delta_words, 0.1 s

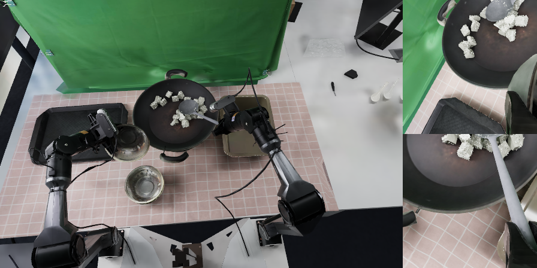R 70 775 438, -34 86 37, 82 8 57, 15. L -290 738 411, 42 63 66, 50 45 -74, 5. Camera 1026, -1 89 46, 100 1 0

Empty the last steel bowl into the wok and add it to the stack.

R right 20 down 3 near 57 tipleft 1 close 15 L left 19 down 42 near 66 tipnear 16 ccw 16 tipright 16 close 5
